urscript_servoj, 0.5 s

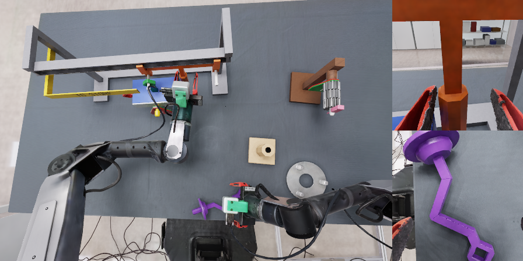R joints -3 134 -26 -50 -71 21, 159 -86 72, -2 53 -85, 99 -10 -9, 98. L joints -8 159 -68 122 84 -88, 548 52 196, 99 -13 -6, -13 -99 -3, 50. Camera 304 -8 717, 15 7 -99, -2 -100 -7
servoj([-0.0458, 2.3375, -0.4595, -0.8812, -1.2416, 0.3684]) # right
rq_move(2) # right
servoj([-0.1335, 2.7723, -1.1908, 2.1273, 1.4578, -1.5373]) # left
rq_move(125) # left

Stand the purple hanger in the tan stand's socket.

servoj([-0.2122, 2.3935, -0.4867, -1.0846, -1.1640, -0.0046]) # right
rq_move(0) # right
rq_move(124) # left
